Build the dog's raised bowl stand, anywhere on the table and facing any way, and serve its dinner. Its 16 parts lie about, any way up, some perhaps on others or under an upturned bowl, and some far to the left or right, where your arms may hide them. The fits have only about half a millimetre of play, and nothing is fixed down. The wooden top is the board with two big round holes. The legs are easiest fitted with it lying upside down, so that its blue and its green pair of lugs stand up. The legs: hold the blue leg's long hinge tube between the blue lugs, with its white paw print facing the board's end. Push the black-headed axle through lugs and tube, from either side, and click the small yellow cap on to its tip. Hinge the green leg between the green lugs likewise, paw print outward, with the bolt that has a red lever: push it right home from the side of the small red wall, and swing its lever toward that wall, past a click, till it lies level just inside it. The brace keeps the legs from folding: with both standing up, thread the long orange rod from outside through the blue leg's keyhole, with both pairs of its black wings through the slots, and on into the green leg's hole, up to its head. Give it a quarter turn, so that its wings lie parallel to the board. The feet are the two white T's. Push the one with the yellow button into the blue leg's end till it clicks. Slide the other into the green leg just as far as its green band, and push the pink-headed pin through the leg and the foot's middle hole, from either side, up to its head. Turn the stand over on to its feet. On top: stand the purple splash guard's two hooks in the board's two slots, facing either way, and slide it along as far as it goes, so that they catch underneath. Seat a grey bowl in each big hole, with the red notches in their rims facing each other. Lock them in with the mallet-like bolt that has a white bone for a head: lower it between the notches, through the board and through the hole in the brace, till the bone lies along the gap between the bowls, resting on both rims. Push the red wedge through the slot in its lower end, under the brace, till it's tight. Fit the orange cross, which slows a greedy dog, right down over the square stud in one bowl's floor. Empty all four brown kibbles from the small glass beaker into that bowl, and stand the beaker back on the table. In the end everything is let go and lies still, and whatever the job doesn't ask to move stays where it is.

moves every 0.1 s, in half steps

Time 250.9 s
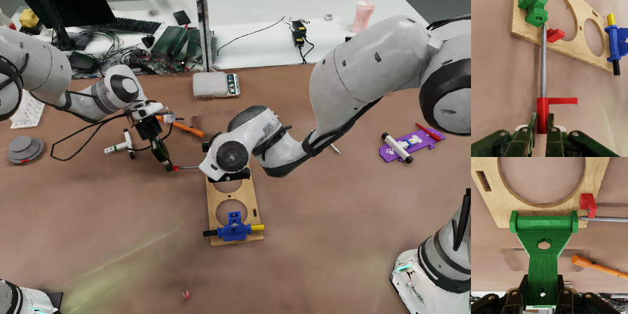C552 R491688413492570571401501487034e583567340 L446708401541570441509433427015e381583354

R492496494 L517506514
R492496494 L517506514
R492496494 L511506512
R492496494 L504506512
R492496494 L498506511
R492496494 L492506509
R492496494 L489506509
R492498497 L486506507
R494498498 L481506507
R497498501 L482506505
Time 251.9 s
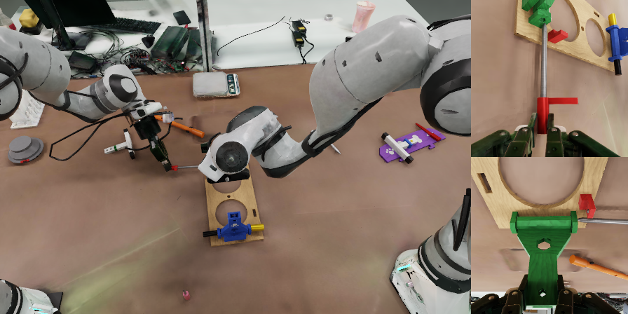C552 R490687412491570571401501487034e583567339 L445708402542570442510433427015e381583354

L484506502
R499500504 L487506501
R501502506 L488506499
R503502507 L488506499
R503502507 L488506499
R503502507 L489506498
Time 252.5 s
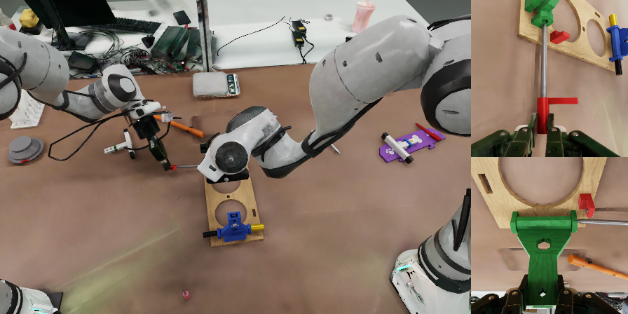C552 R490687412491570571401501486034e583566339 L444708402542570442510433427015e380583354

R503504507 L491506499
R504504505 L493506496
R504504505 L498504496
R504504505 L499504497
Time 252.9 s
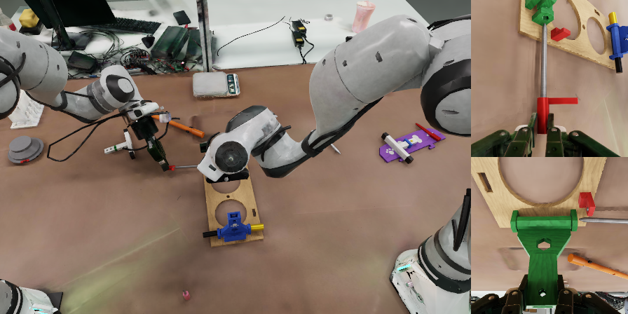C552 R490687412491570571401500487034e583566339 L443709402542569442509433427015e380583355

R505506503
R503506502
R503506502
R502506501
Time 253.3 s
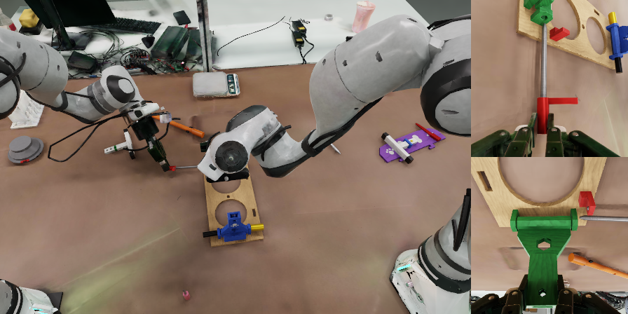C552 R490687413491570571401501487034e583566339 L443709402542569442509433427015e380583355

R502506501
R502506501
R503506499
R501504498
R501504498
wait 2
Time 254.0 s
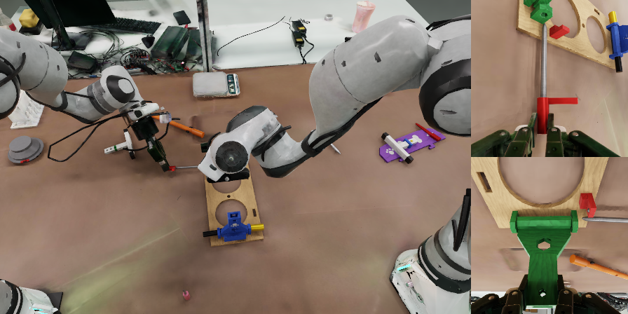C552 R491687413491570571401501487034e583567339 L443709402542569442509433426015e380584355

hold
hold
hold
R500498500
R502496504
R502496504
R502496504
R502496501
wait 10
L503500502504498498490
L505500503505496496490
L506498502509494494490
L507498497508492491490
